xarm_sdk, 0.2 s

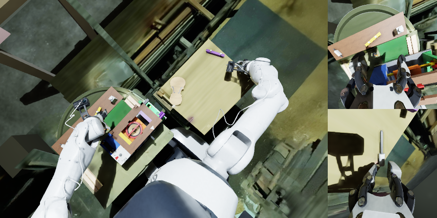R 126 -808 42, 29 -25 -92, 52 -77 38, 28. L 535 49 228, 40 -9 -91, -34 -94 -6, 84. Camera 231 -151 1132, 7 -8 -99, -73 -68 0
right.set_servo_cartesian([125.8, -808.2, 41.7, 157.8, -5.5, 36.0])
right.set_gripper_position(199)
left.set_servo_cartesian([535.5, 48.6, 228.5, -176.3, -24.2, -21.4])
left.set_gripper_position(592)

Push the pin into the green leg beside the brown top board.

right.set_servo_cartesian([125.8, -808.3, 41.7, 157.8, -5.5, 36.1])
right.set_gripper_position(200)
left.set_servo_cartesian([548.6, 55.9, 207.4, -177.3, -25.3, -11.9])
left.set_gripper_position(593)
